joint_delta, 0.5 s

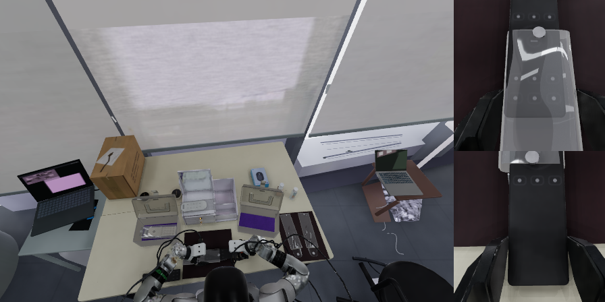R joints -35 -49 44 -24 17 43 49, 215 -40 22, 2 60 -80, 100 -1 2, 45. L joints -19 63 -31 -13 -20 14 -58, 211 87 20, 1 -73 -68, -100 -1 0, 55. Camera -46 6 1071, 65 -4 -76, -7 -100 0

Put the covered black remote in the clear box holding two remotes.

R474559530492491560472483 L500500500500500502500484
